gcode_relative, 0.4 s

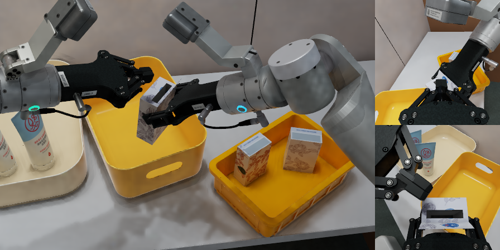R 547 -69 250, 52 64 -57, 78 -63 0, 54. L 532 -52 331, 31 -91 -27, -94 -26 -20, 0. Camera 12 -11 760, 68 -13 -72, -18 -98 1

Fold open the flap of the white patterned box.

T1 G91 G1 X58.9 Y11.9 Z-8.8 A-2.0 B2.0 C-9.5 S13.7
T2 G91 G1 X-17.4 Y75.0 Z15.6 A0.0 B0.0 C-0.3 S50.4
